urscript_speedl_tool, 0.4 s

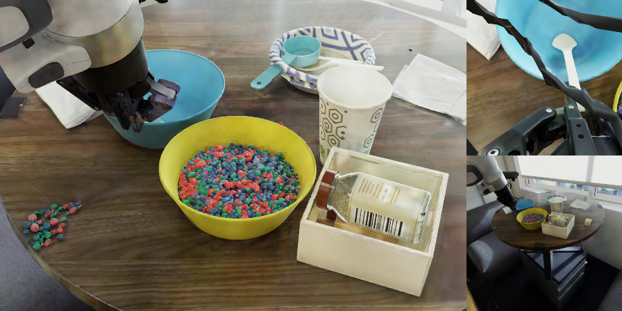R -117 429 568, 4 91 40, 96 7 -26, 10. Camera 518, 0 65 76, 100 0 0

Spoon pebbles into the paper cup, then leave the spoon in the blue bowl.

speedl(in_tool([0.000, -0.001, 0.001, -0.01, 0.00, 0.00]), a=5)
rq_move(152)
